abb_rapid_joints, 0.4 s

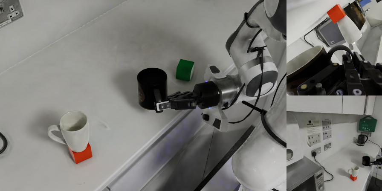R joints -11 -3 -37 -164 72 86 -127, 334 15 107, 50 87 -1, -71 42 56, 10. Camera -89 538 839, 47 -51 -72, -73 -68 0
MoveAbsJ [-11.4,-3.4,-37.2,-164.5,72.2,86.4,-126.9], vmax, fine, tool0;
g_MoveTo 10.3;

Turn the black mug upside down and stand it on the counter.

MoveAbsJ [-10.8,1.7,-36.7,-163.0,72.6,83.7,-137.3], vmax, fine, tool0;
g_MoveTo 0.1;
